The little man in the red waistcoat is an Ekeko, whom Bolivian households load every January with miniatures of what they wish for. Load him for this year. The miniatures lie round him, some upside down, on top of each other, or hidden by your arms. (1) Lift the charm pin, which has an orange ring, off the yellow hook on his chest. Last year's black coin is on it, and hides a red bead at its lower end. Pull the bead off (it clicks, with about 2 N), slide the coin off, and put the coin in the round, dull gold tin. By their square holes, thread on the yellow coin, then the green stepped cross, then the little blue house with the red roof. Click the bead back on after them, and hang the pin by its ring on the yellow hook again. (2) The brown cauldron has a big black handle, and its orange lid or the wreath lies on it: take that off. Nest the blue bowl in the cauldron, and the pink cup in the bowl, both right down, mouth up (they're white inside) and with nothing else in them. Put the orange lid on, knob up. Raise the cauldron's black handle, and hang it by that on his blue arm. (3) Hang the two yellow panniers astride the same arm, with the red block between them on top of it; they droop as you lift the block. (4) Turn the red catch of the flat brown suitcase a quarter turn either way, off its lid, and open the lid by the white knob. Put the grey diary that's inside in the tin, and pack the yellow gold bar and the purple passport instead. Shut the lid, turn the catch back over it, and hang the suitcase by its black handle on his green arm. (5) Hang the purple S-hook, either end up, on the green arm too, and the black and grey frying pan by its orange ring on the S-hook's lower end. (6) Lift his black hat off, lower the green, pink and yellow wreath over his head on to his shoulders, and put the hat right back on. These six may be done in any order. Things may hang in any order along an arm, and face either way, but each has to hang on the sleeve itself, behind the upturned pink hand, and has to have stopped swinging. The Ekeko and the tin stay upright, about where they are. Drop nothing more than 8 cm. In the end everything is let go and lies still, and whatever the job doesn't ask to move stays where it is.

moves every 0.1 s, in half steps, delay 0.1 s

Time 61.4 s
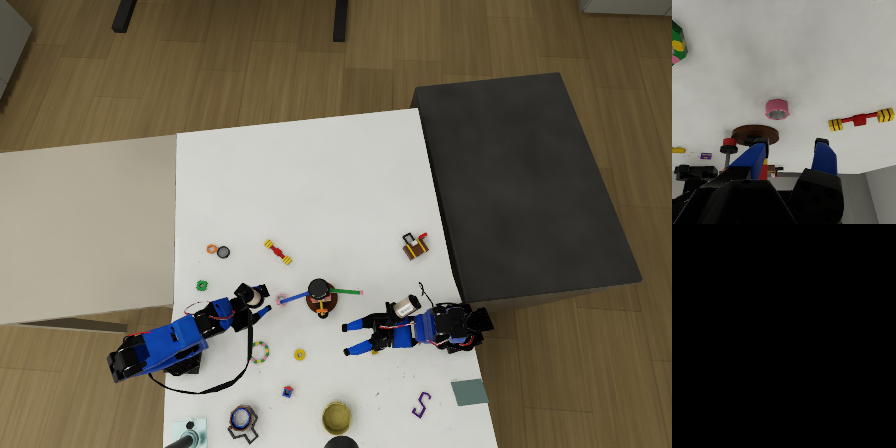C571 R497690262400499497497551586046 L455705280558574534546505411042

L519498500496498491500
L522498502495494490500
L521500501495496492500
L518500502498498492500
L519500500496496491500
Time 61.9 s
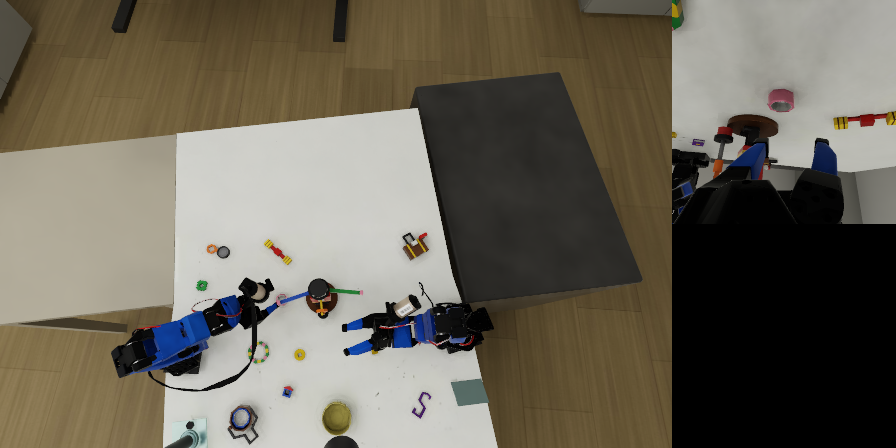C571 R497690262400499497497551586046 L459705281561571535551498414042

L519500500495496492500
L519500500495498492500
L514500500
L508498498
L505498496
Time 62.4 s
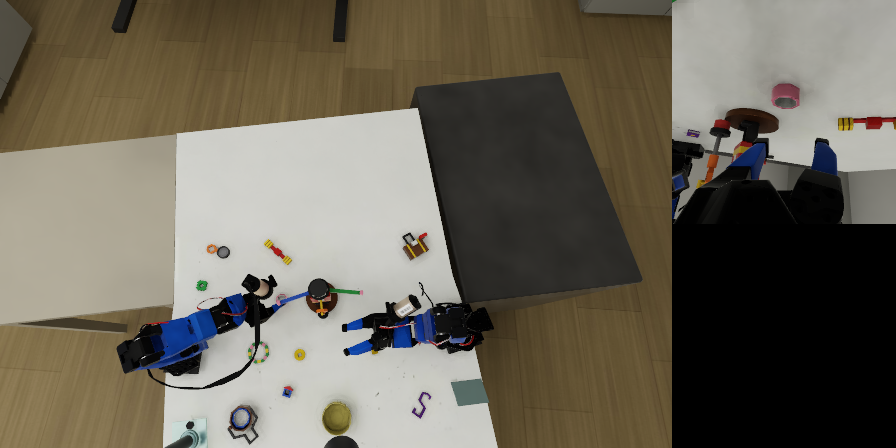C571 R497690262400499497497551586046 L462706283563569535554493416042

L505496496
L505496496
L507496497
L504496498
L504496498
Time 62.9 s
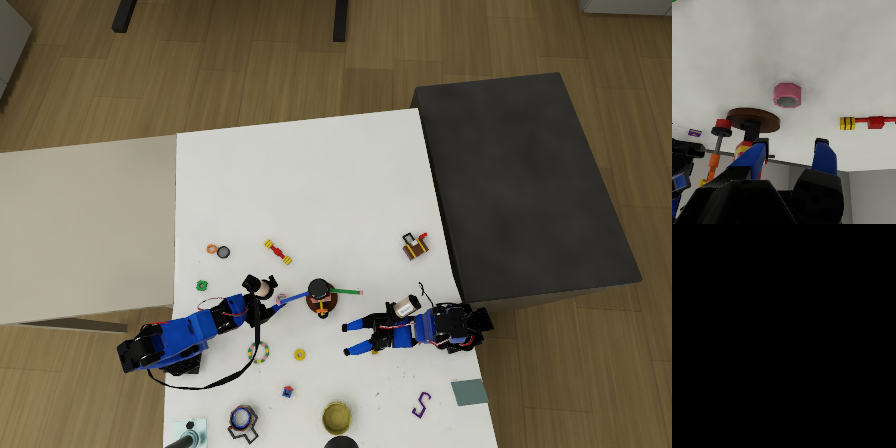C571 R497690262400499497497551586046 L462706282564569535554493416042

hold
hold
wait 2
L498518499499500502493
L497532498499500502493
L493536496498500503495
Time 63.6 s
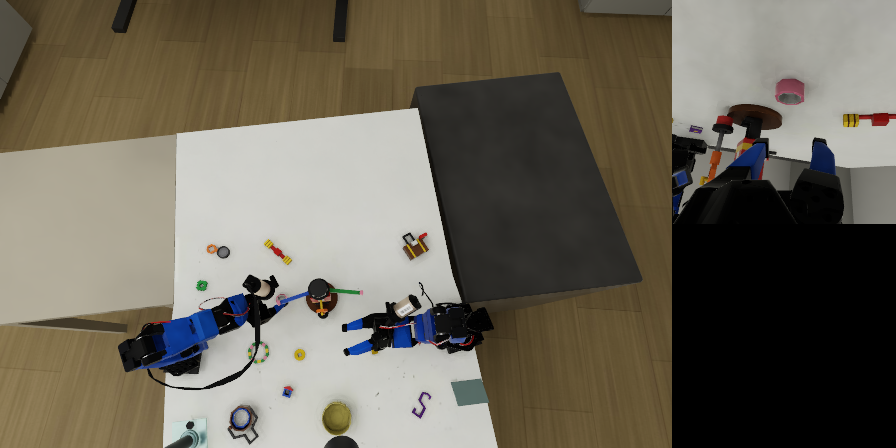C571 R497690262400499497497551586046 L463706283566567535553492416038

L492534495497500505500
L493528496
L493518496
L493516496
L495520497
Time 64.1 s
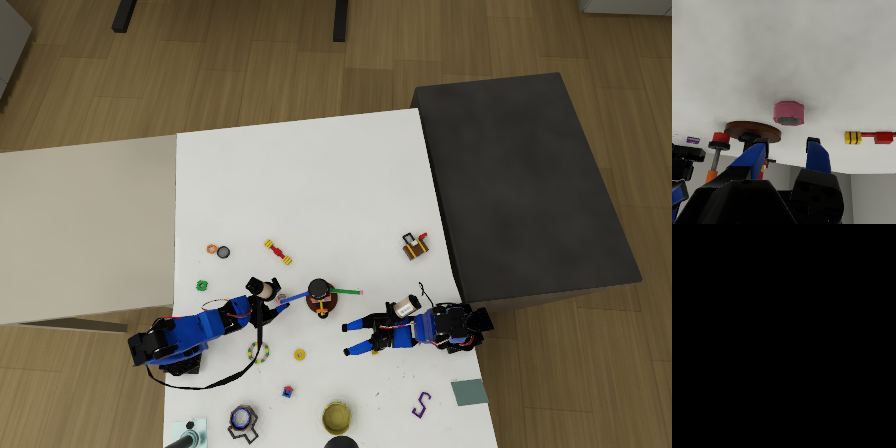C571 R497690262400499497497551586046 L463711282565567535553492416035

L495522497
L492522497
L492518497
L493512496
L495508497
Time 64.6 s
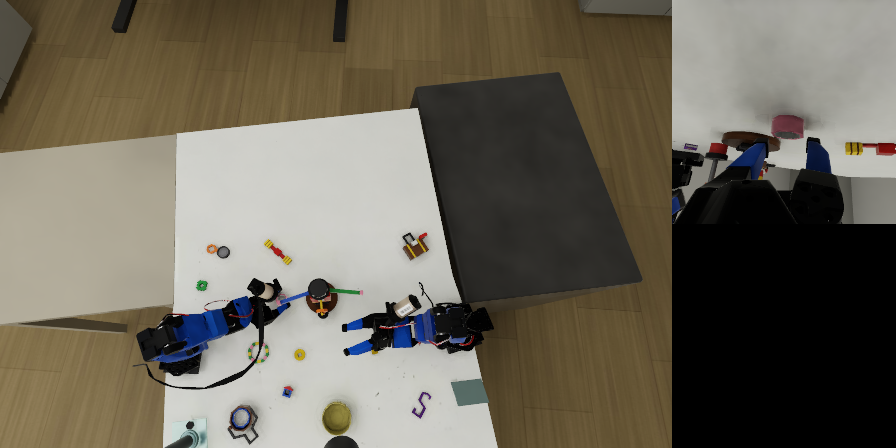C571 R497690262400499497497551586046 L463714282565567535553492416035

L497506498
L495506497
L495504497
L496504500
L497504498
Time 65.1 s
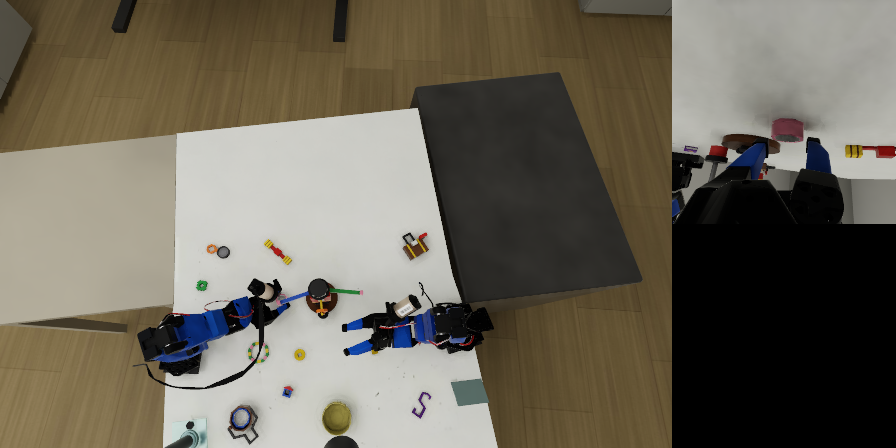C571 R497690262400499497497551586046 L463715282565568535553492416035

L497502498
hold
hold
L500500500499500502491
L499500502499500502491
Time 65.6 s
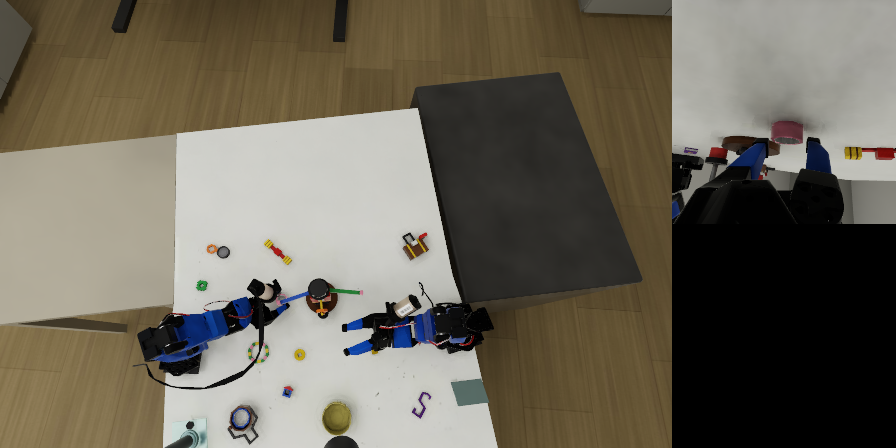C571 R497690262400499497497551586046 L463715282565568534553492416034

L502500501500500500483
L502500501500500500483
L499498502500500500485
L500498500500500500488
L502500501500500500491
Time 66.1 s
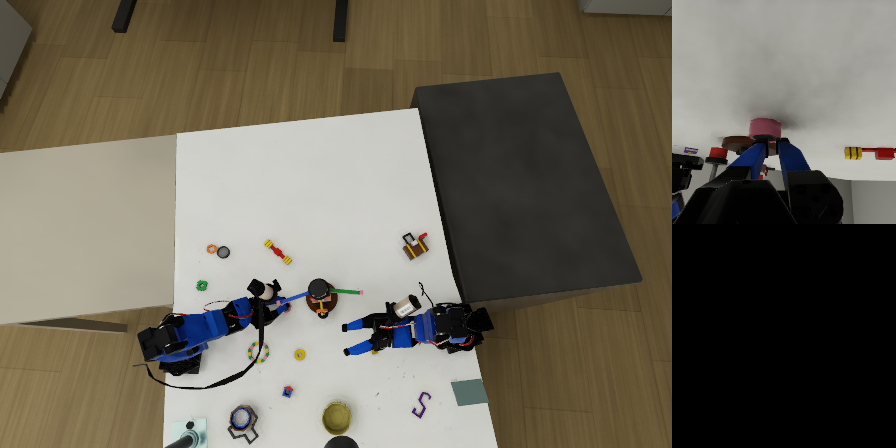C571 R497690262400499497497551586046 L463715282565568534553492416005

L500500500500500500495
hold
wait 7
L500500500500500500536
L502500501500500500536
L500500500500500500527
